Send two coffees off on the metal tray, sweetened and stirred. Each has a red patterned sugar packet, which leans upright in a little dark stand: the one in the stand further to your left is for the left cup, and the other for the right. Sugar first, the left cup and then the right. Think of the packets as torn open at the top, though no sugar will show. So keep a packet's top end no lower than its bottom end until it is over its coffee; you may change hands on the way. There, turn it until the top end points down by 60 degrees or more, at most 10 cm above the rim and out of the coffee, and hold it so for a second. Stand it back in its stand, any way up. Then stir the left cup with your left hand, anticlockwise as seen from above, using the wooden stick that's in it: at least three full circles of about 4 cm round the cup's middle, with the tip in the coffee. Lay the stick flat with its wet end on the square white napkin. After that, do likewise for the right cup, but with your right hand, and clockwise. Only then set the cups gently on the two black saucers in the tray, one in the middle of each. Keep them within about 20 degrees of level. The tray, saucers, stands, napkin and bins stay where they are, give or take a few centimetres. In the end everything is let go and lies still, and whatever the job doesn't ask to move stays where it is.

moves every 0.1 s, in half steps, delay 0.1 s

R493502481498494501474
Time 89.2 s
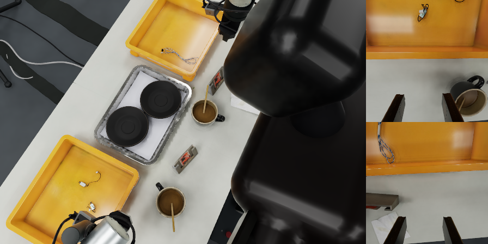C572 R545706401498600506552496585048e603657371 L455704235494599510545494589048e507662193

R486504464495488503474
R472508427488476504486e506490508
R462512400484466504500e504488512
R458512387485460506500
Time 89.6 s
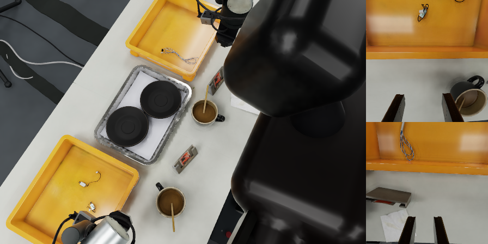C572 R539707388495600498538504593023e603657371 L455704235494599510545494589048e507662193

R452512381484458508500
R450512375483458511500e480502506
R450512375482458514500e477498512
R455512381484458513500
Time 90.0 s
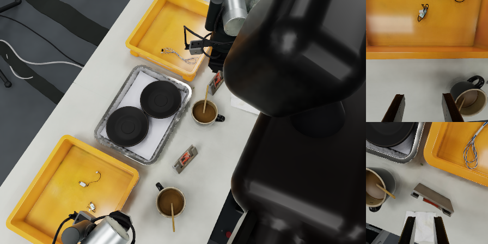C572 R529710362490598484507517598023e598659371 L455704235494599510545494589048e507662193

R451512377485460514500
R448510376486460516500e456518489
R450510375485460519500e453516491
R451510377486460521500
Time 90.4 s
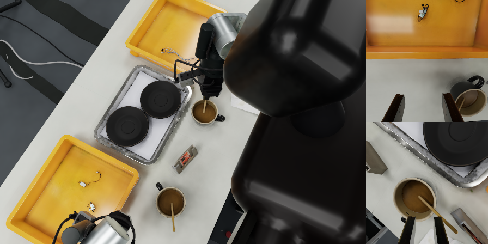C572 R519712337485594470476526593023e590663368 L455704235494599510545494589048e507662193

R451512377486462521500
R450510375486462521500
R451510374489462522500
R452510381489464523500
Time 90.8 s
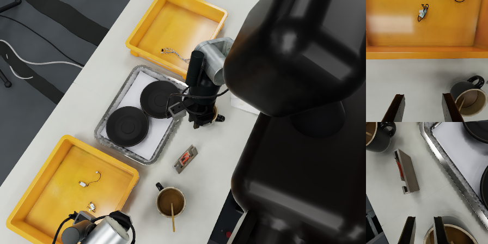C572 R509714311481588457447528580023e581668362 L455704235494599510545494589048e507662193

R455508386489468523500
R467506418490478516500
R481504445494484510500
R492502475498492505500
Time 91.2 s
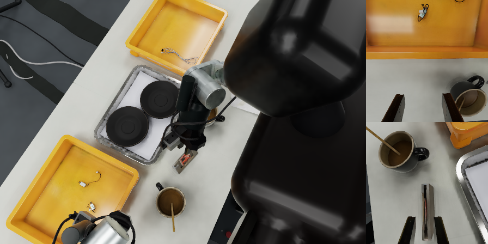C572 R502716294479583448430525567023e574671355 L455704235494599510545494589048e507662193

R497500490
hold
hold
hold
R499510498500500500488
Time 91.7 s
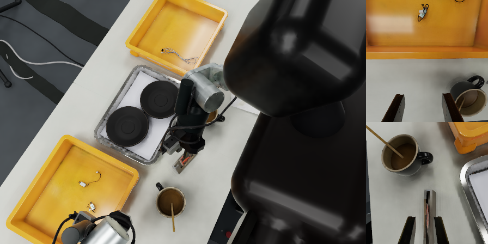C572 R502716293479582447429524566023e573671354 L455704235494599510545494589048e507662193

R499518498500500500488
R502528495499500498494
R504536494
R505530493
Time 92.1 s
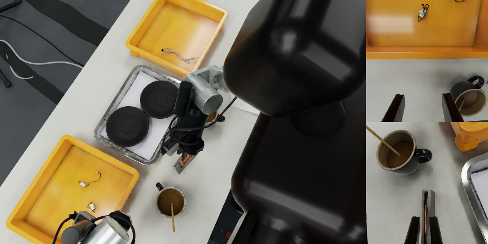C572 R501721292479582447429524566012e573671353 L455704235494599510545494589048e507662193

R504518495
R503508496500502500489
R502502499500502500489
hold
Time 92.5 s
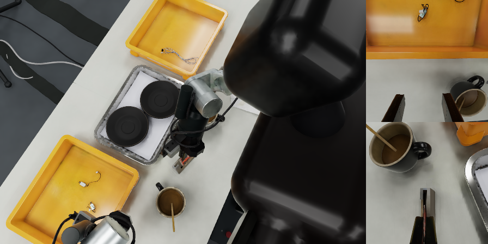C572 R502724292478582448430524567002e574672352 L455704235494599510545494589048e507662193

hold
hold
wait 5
R498488501 L505500506509498500476
R495476503 L513502512518496500476
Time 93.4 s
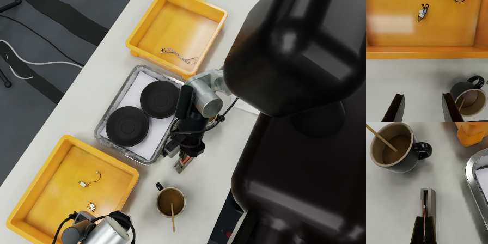C572 R502723292479582447430525567001e574672352 L455704236494599511545493589043e508662192

R489452510 L526504520535492498486e548496466
R486436516 L537504528548490498500e569494460
R479432511490504498500 L544504525554488495500
R478436505481510494500 L547504530557486493500
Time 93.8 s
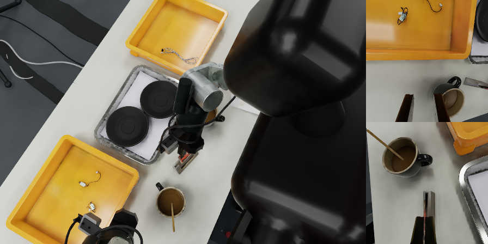C572 R500711293479580444431528567001e571671354 L462704243493590544540462583025e521663189

R476450497469520489500 L547500530558486491500
R475458486456526484500 L547498530559488488500
R477468482450530481500 L546496528559490488500
R477470482450532481500 L546492528558490486500
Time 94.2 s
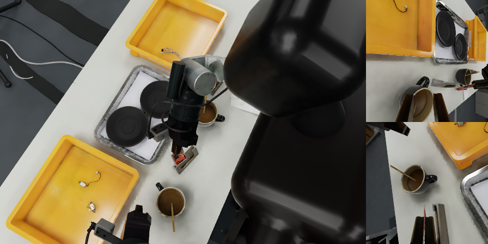C572 R496702291477567429444551566001e571671352 L470703249494567574532431565025e536667192

R479470481449532479500 L546488528560492485500
R478472480449532479500 L545484526560494485500e535504520
R478474480449532479500 L544482525559496483500e524502512
R482474478447532480500e527508475 L545482522556498482500
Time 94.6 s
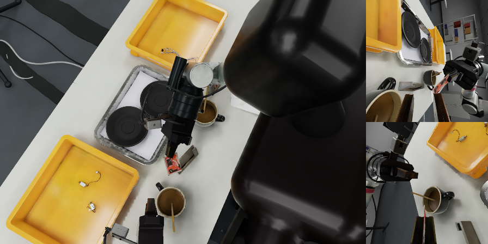C572 R491695287467541415468580551001e576674345 L480700256495528596522407529025e545669198

R482476478450530481500e528506481 L544478520554502483500
R487482480454526481500 L540472520555502485500
R491484482466520486500 L526478516540502491500e494502501
R494490488478514491500e515500499 L517488511526502493500e492494484
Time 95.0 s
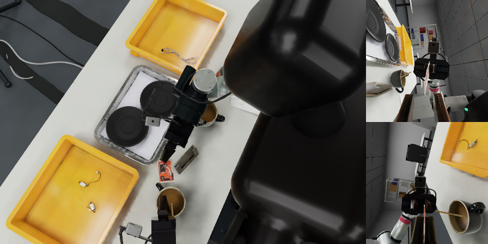C572 R487690282451514414489597521001e582676339 L489694260497486599512402487025e547671202

R495496496489506497500e506498515 L510498502509502495500
R503506501 L505502502
hold
hold
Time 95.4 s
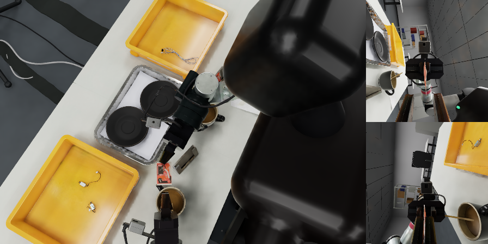C572 R487689281449510415491598517001e583676339 L490693261498482598510402483025e546670201

hold
L500494509495500498489
L499490516490500498489
L501486529489500501493
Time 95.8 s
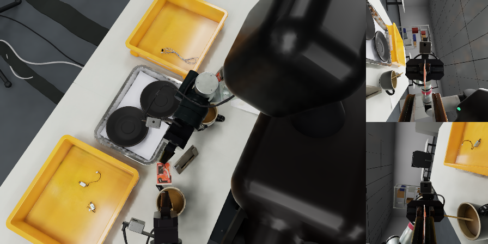C572 R487689281449510415491598517001e583676339 L490692262498486599509401486015e547669200

L501486538488498499500e512484476
L502490530493500499500e503484471
L506498515
L499500507500500500487
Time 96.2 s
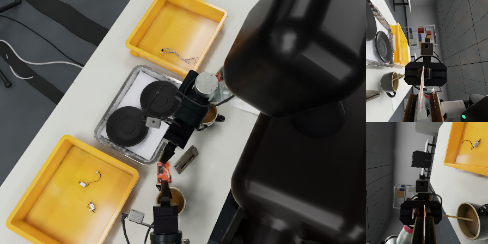C572 R487689281449510415491598517001e583676339 L490690268497492600509401492014e549668197

L499500503500500500487
hold
L501496502
L501496502
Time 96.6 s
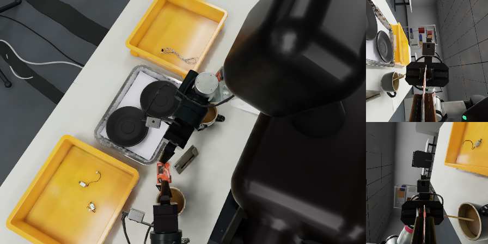C572 R487688281449510414491598516001e583676339 L489691268497492600509401493001e549668197

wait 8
R500504500
R500504500502500499518
R502504499502500499518
R502502499500500500511
L497506499
L497506499
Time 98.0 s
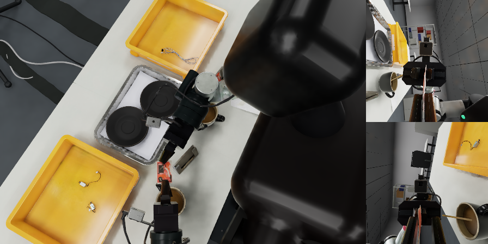C572 R487689282449511415491598518018e583676339 L490690269498491600509401491001e549668197

L497504499
L499504494
L498502487
L500502455499504498499
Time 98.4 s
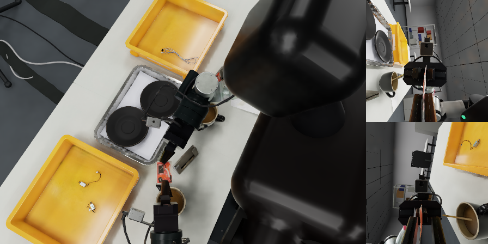C572 R487689282449511415491598517018e583676340 L490690268497491600509401491001e547667195

Re497494529 L502504425498510496499
Re496492536 L500528403499518494499e441482451
L499548397498524492499e410484456
L495560420497524490499
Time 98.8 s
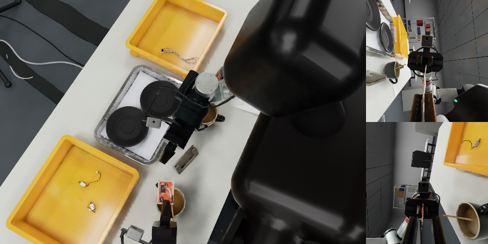C572 R487689281449510414491598517018e583675342 L491695250510491599503400491001e538665190

L493566443498520492499
L493538474500512496499
Re497494520 L492508493
Re496496518
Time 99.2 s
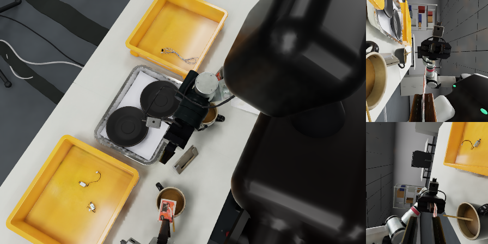C572 R487689281449510415491598517018e582675343 L490703242519491598498400491001e525665190

hold
hold
hold
R505504511507498501500 L498500501493504508499
R512508523514496502500 L496500502487508514499
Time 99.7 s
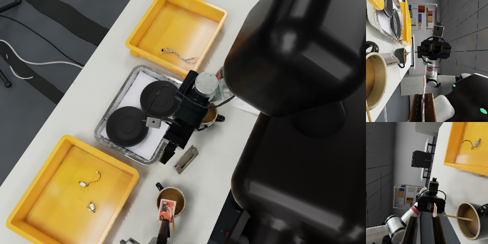C572 R487689282450512414491598519018e583674347 L490703243520493598500400493001e524664188

R526516550525492505500 L493498499474518524499
R536522567534488505500 L491498500465524532499e483454448
R539526581539486507500 L488496504461528538499e478446444
R543524584540484509500 L497498504457532538499
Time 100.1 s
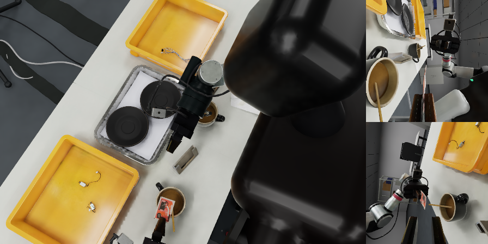C572 R494693294456529415485591539018e585670357 L487703244534521592523404514001e521658181

R542526586542484508500 L496496506457532540499
R544526585539482507500 L497496508457530540499
R542524586539478507500 L500498513457530540499
R542524586539478505500 L503498514458532542499
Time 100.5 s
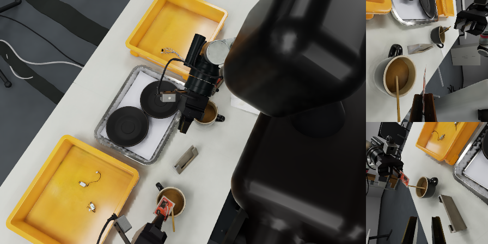C572 R504699311465551421473575560018e589662369 L486703246540559570554423534001e516648175

R541524585539476505500e508464538 L506500517458532542499
R542526586536474504500e508466534 L506498521458532542499
R539522586535474502500 L508500525460532541499
R540524587535474502500 L508502525460534541499
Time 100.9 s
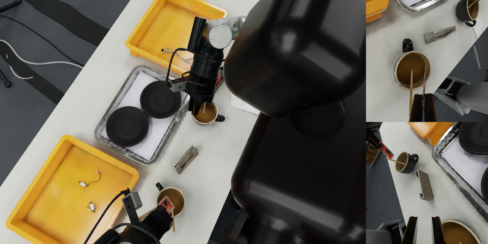C572 R513704329478570432458556571018e590654378 L487703249530587538581455538001e505643175

R540522587533470503500 L513504525460534541499
R541524589533470499500 L513506529462532540499e433534570
R538524588532470497500 L511506526471526531499
R540524587530470498500 L510504524481520523499
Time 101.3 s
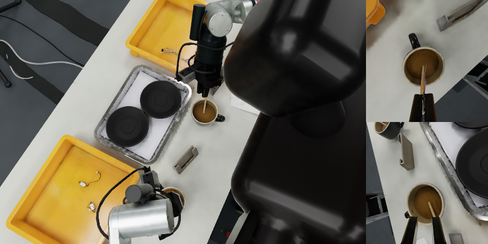C572 R521709347491584447441538571018e590647384 L490705253510599506596489527001e493645184

R540522587529468496500 L506502515490510512499
R542522586529466494500 L505498511497504504499e468478512
R537520580525470496500e498484510 Le467464501
R533518573522474495500e499488507 L497498499
